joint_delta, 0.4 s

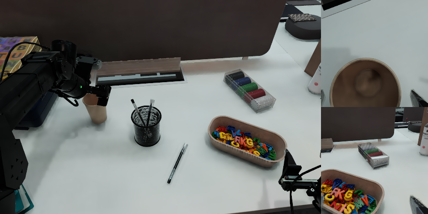R joints 2 5 2 -1 10 1, 247 -323 154, 99 -14 -9, -15 -99 -2, 88. L joints -9 130 120 -45 10 13, 569 185 105, 51 -25 -82, -41 -91 2, 88. Camera -23 48 607, 72 -10 -69, -13 -99 0

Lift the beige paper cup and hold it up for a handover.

L499524515511492491500
